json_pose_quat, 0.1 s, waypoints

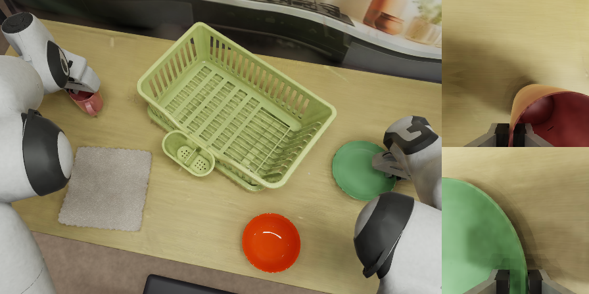R 560 -443 23, -2 24 -97, 0 -97 -24, 14. L 593 497 89, 1 -4 -100, 0 -100 4, 3. Camera 154 -38 1016, 36 8 -93, 22 -98 0
{"right": {"position": [0.560, -0.443, 0.023], "rotation": [0.122, -0.992, -0.002, 0.010], "gripper": 0.014}, "left": {"position": [0.593, 0.497, 0.089], "rotation": [0.022, 1.000, 0.002, 0.004], "gripper": 0.003}}

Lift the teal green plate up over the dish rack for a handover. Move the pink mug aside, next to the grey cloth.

{"right": {"position": [0.561, -0.437, 0.070], "rotation": [0.306, -0.952, -0.003, 0.003], "gripper": 0.000}, "left": {"position": [0.522, 0.531, 0.114], "rotation": [0.022, 1.000, 0.001, -0.003], "gripper": 0.000}}
